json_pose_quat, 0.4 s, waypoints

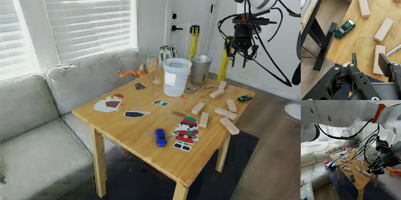R 457 -292 111, -18 59 -78, 96 29 0, 42. Camera 323 605 420, 48 -71 -52, -83 -56 0
{"arm": {"position": [0.457, -0.292, 0.111], "rotation": [0.264, -0.562, -0.759, -0.196], "gripper": 0.042}}

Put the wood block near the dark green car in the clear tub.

{"arm": {"position": [0.489, -0.317, 0.090], "rotation": [0.295, -0.606, -0.693, -0.257]}}
